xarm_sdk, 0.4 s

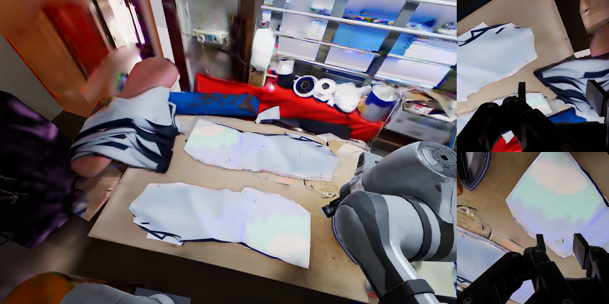R 341 -231 339, 14 11 -98, -57 82 1, 35. L 224 600 411, 37 -21 -90, 50 86 0, 66. Camera 56 13 951, 57 10 -81, 17 -99 0
right.set_servo_cartesian([340.7, -231.4, 339.2, 179.6, 10.1, -145.1])
right.set_gripper_position(339)
left.set_servo_cartesian([224.1, 599.6, 411.5, 179.7, 25.3, 149.6])
left.set_gripper_position(638)

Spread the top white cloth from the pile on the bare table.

finish()
